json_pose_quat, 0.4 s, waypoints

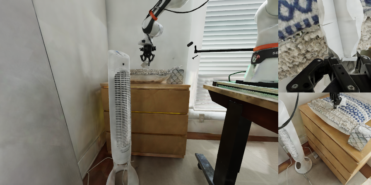R 597 -358 171, 2 1 -100, -99 17 -2, 34. Camera 492 550 93, 19 -96 -20, -98 -20 0
{"arm": {"position": [0.597, -0.358, 0.171], "rotation": [0.009, -0.644, 0.765, -0.003], "gripper": 0.034}}

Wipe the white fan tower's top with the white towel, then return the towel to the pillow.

{"arm": {"position": [0.592, -0.343, 0.212], "rotation": [-0.001, -0.642, 0.766, 0.001], "gripper": 0.000}}
